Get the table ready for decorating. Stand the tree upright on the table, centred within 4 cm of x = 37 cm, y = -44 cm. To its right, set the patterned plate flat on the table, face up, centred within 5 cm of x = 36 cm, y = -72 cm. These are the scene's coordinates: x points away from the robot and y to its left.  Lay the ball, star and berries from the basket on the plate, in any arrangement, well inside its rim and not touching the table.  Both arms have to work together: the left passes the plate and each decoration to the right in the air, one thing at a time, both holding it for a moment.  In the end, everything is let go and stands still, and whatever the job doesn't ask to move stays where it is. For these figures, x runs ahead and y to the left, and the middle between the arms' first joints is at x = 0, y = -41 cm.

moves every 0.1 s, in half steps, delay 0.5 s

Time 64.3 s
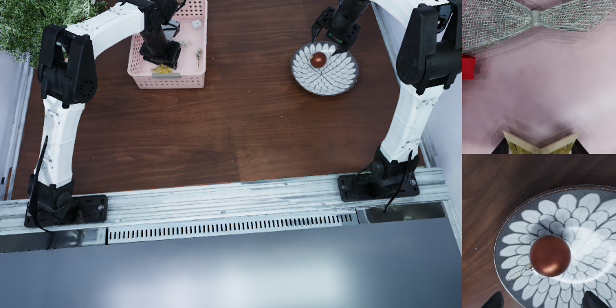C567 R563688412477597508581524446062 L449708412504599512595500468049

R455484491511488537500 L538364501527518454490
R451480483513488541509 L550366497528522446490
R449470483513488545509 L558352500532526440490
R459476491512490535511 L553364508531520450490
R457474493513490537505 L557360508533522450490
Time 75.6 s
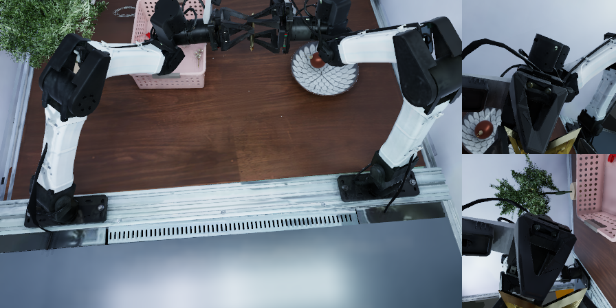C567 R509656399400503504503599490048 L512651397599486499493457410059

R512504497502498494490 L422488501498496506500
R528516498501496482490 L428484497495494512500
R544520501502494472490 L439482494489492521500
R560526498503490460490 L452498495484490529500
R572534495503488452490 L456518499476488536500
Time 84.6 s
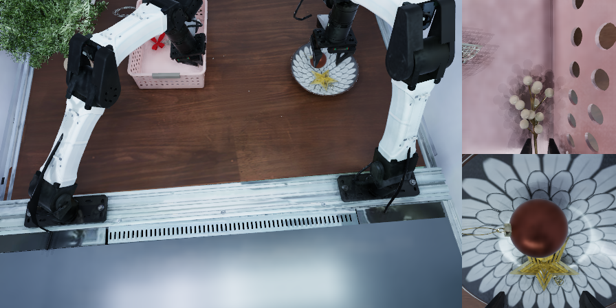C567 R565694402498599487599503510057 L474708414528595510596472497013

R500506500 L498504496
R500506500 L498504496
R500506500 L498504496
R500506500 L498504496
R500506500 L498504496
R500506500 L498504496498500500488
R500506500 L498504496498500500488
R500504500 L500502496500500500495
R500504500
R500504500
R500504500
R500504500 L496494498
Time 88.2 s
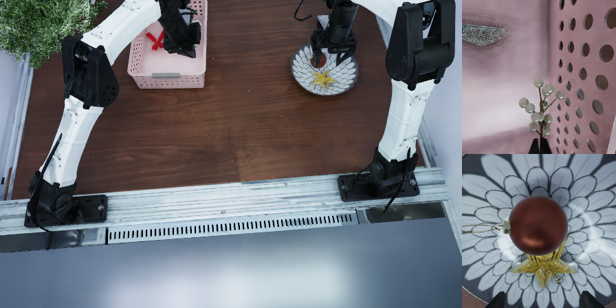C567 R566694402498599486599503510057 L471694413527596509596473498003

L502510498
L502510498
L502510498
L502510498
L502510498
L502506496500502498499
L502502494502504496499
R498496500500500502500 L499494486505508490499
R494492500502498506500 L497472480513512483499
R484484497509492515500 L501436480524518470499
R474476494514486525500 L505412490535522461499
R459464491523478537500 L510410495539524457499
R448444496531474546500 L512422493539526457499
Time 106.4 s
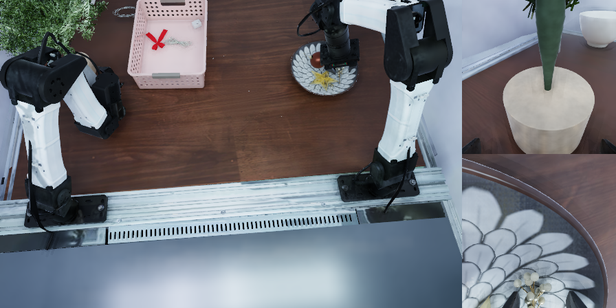C567 R581706405536593502593465489036 L387705403436519574576500566094

R505416484 L513502511498512500500
R513422479 L513502509496512500500
R517426481 L513504509496512500500
R517430485 L511502509496510502500
R515436489 L511502507496510502500
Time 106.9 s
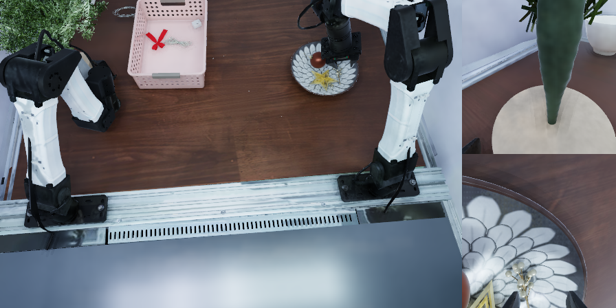C567 R581698406536593501593464488036 L384705407435518574575500566094

R515444491 L508502505498506502500
R514448493 L506502502
R514450493 L502504500
R512450495504496502500
R510452495504496502500
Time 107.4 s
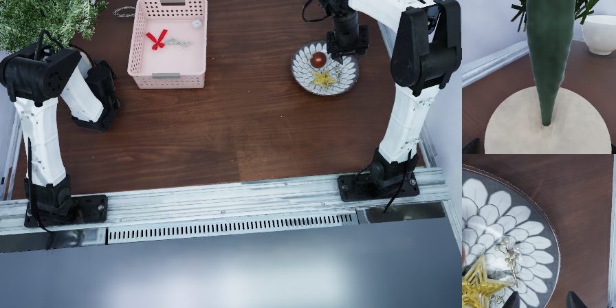C567 R583691403536593501593464488036 L384705408438518576577500563094

R508454497504496502500 L500504498
R508454497504494502500 L500504498
R506458498504494502500 L500504498
R504460500506494502500 L500504498
R502462500506496502500 L500504498
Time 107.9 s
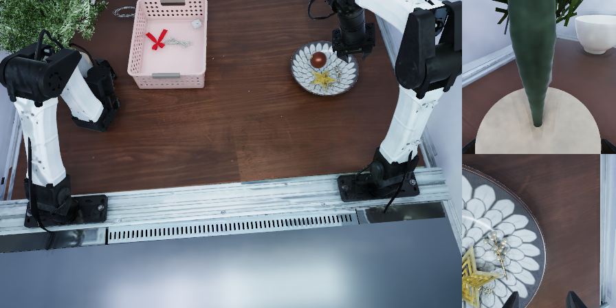C567 R585688401536593500592464487036 L385705409439518577579500562094

R500464500506496502500 L500504498
R500466500506496502500 L500504498
R500466500506496502500 L500504498
R500468500504496502500 L500504498
R500476502 L500504498
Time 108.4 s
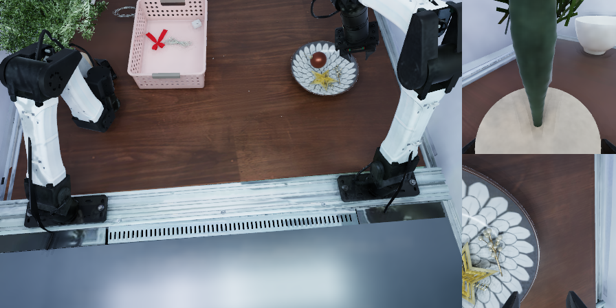C567 R586687401536593499592464488036 L385705409439518577579500562094

R500492500
R502504498
R500508498
R500508498
R500508500
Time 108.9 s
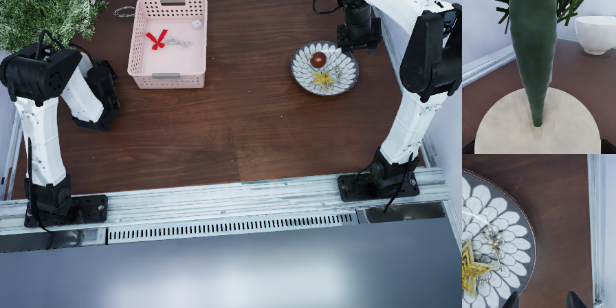C567 R586682401535593503593465488036 L385705409439518577579500562094

R500508500
R500508500
R500508500
R500506500
R500506500
R500506500
R500506500 L500502498496500500460
R500506500 L500502498496500500460
R500506500 L498502498496500500471
L496504496496502500484
L498504498496502500487
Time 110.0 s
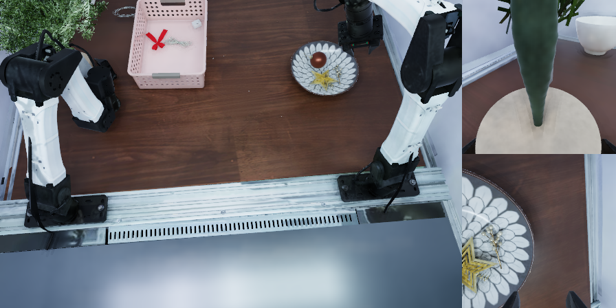C567 R586681401535593503593465489036 L385705409439518577578500562094

L498504498496502500487
L498504498496502500487
L498500498
L500496496
L500486496
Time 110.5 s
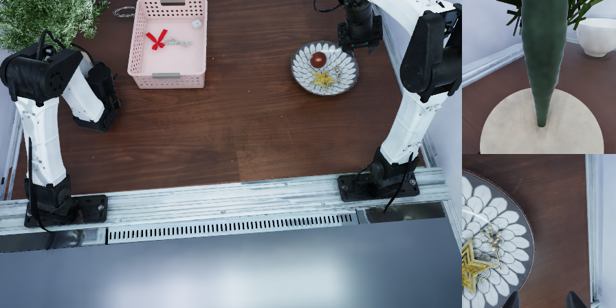C567 R586682401536593502593465489036 L385704409438517577578499563067

L502476494
L502468494
L504464494
L502466498506500500490
L502468502510498499490
L502468504514498497490
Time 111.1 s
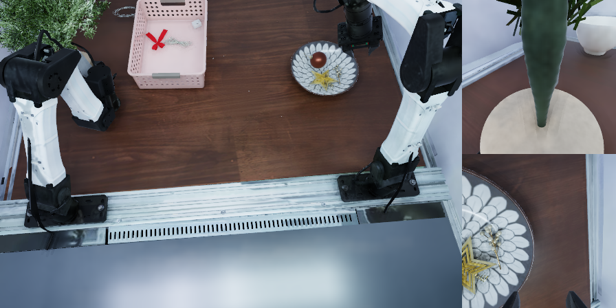C567 R586682401536593502593465489036 L385704409439519577578501562067

L502468506514498497490
L502468506514498497490
L502468506514498497490
L502470506516498497490
L502470506516498497490
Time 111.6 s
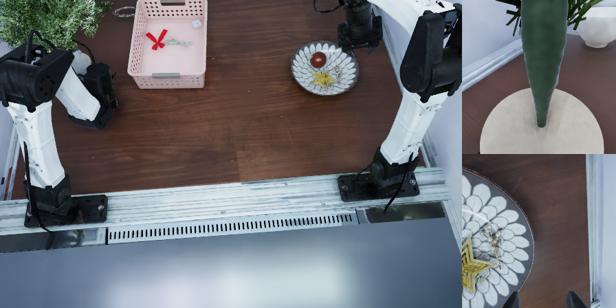C567 R586682401536593502593465489036 L385704407439523576579506561067

L502470506516498497490
L502470506516498497490
L503470508516498497490
L501472508514498497490
L501472508514498497490
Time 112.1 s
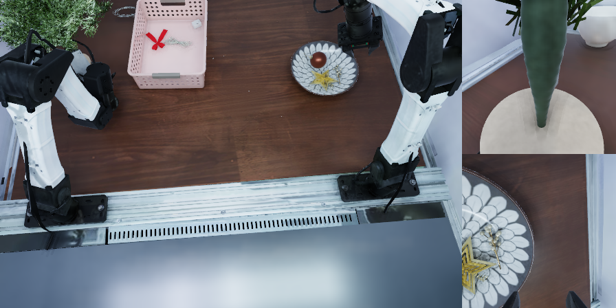C567 R586682401536593502593465489036 L385703407439523576579506561067

L499474508514498497490
L498478506510498497490
L498488504506498500490
L498496502
hold
L500504502
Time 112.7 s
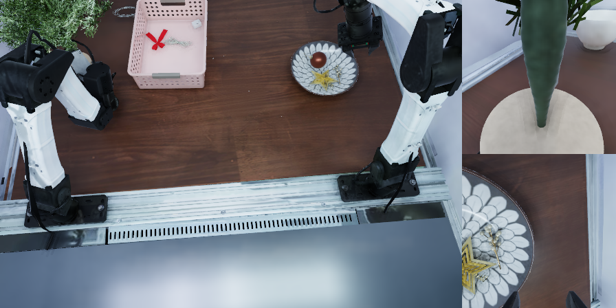C567 R586682401536593502593465489036 L386701407440521577579503561067

L500506502
L500506502
L500506502
L500506502
L500506502
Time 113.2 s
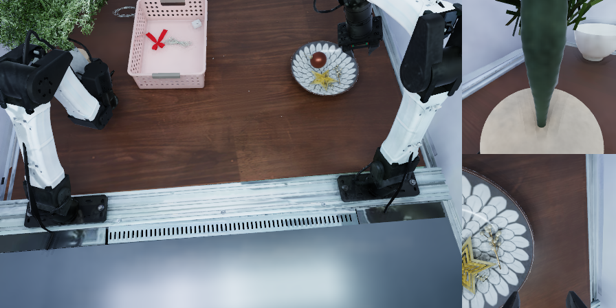C567 R586682401536593502593465489036 L386699408439518577578500562067

L500506502
L500506500
L500506500
L500508498
L502506496
L504506494
L511504485
L518502477
L529498462498502500490
L534496448
L542488435500504498490
L541478429
L545476423504504498490
L545480419504504498490
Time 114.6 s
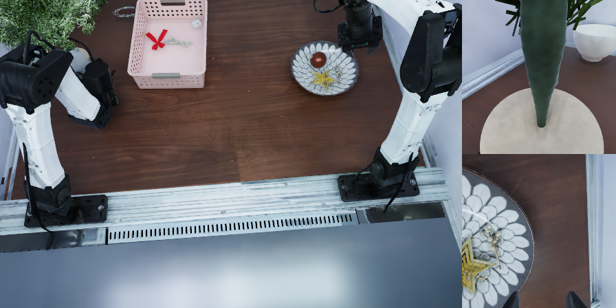C567 R586682401536593502593465489036 L387699407439518577579502561067

L544488417502506498490
L544492415500506498490
L546496417500508498490
L544498417500508500490
L547502421498510502490
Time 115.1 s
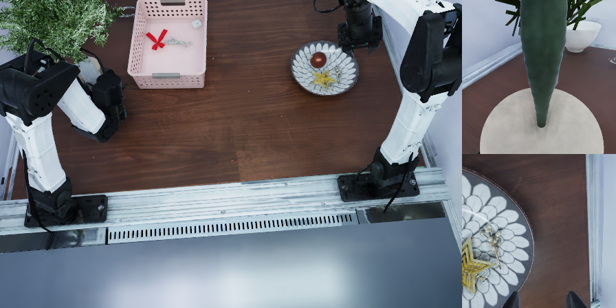C567 R586682401536593502593465489036 L399696396446518582584502555067

L547508425496510504490
L549508430496510504490
L548510435496510506490
L550514442497510508490
L553512452497508508490
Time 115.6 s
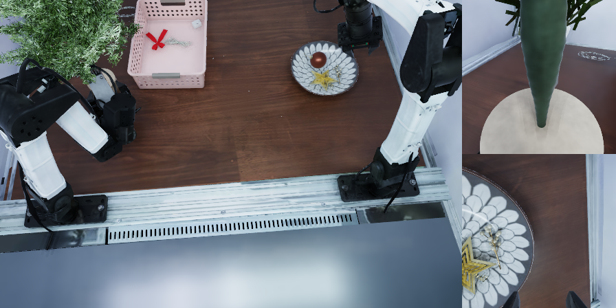C567 R586682401536593502593465489036 L413694383457518589590499544067

L560508464499508508490
L562504472499506508490
L560506476499506510490
L559510480499506514490
L559516484499504518490
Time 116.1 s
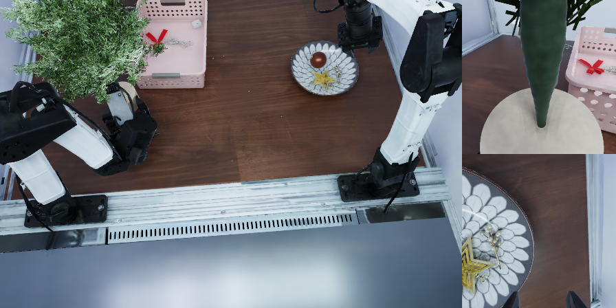C567 R586682401536593502593465489036 L429694373471519594596498529067

L559518486499504520490
L564516492499504518490
L564512494501502516490
L564512496501502516490
L564512498501502518490
